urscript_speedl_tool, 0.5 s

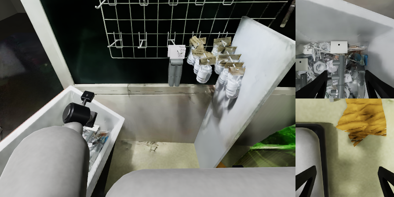R 364 732 128, 9 99 14, 100 -9 2, 89. L -290 547 408, -8 86 51, 97 19 -17, 55. Base. Camera 1012, -2 72 70, 100 2 0

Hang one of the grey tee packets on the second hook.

speedl(in_tool([0.000, 0.000, 0.000, 0.00, 0.00, 0.00]), a=5) # right
rq_move(2) # right
speedl(in_tool([-0.115, -0.042, 0.091, -0.06, -0.23, 0.00]), a=5) # left
rq_move(98) # left
set_base([0.000, 0.000, 0.000])
